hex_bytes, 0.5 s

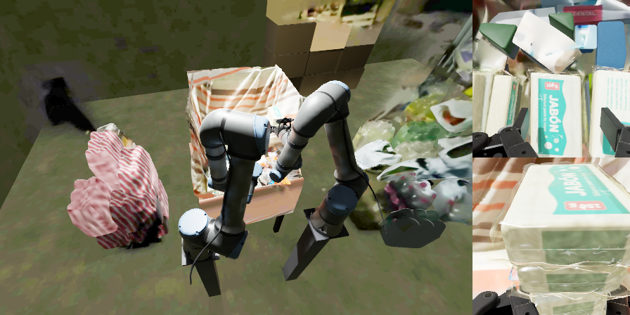R 241 854 1042, -17 33 93, 98 0 18, 58. L 16 1032 771, -23 84 49, 96 12 26, 72. Camera 1004, 0 74 67, 100 0 0

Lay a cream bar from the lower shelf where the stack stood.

8008008008008008009937AB77D9F47FF8E68062C5
